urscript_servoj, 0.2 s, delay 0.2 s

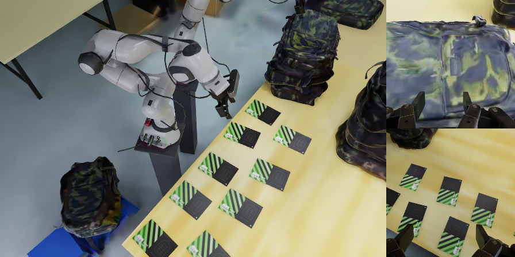R joints -4 -64 -7 -162 -2 126 -8, 349 -303 537, 48 1 -88, -1 -100 -2, 88. L joints 0 22 37 -96 -39 126 64, 642 590 460, 42 -10 -90, -19 -98 1, 59. Camera 411 -1104 1517, -17 56 -81, 97 24 -4
servoj([-0.0779, -1.1110, -0.1202, -2.8279, -0.0272, 2.2039, -0.1434]) # right
rq_move(0) # right
servoj([0.0025, 0.3760, 0.6528, -1.6743, -0.6804, 2.1916, 1.1184]) # left
rq_move(86) # left

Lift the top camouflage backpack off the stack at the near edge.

servoj([0.0269, 0.5924, 0.5857, -1.5059, -0.7229, 2.2138, 1.0613]) # left
rq_move(84) # left
